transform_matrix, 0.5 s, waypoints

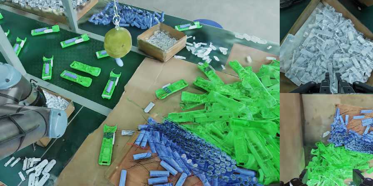R 369 -288 417, 48 -2 -88, -2 100 -3, 87. L 428 534 68, 25 13 -96, 75 59 28, 15. Camera 160 -10 773, 57 28 -77, 45 -89 0
right matrix: -0.877 -0.015 0.480 0.369 -0.028 0.999 -0.020 -0.288 -0.480 -0.031 -0.877 0.417; gripper: 0.087
left matrix: -0.608 0.754 0.250 0.428 0.793 0.595 0.134 0.534 -0.048 0.280 -0.959 0.068; gripper: 0.015

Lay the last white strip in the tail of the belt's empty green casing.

left matrix: -0.607 0.755 0.247 0.430 0.793 0.594 0.134 0.535 -0.046 0.277 -0.960 0.053
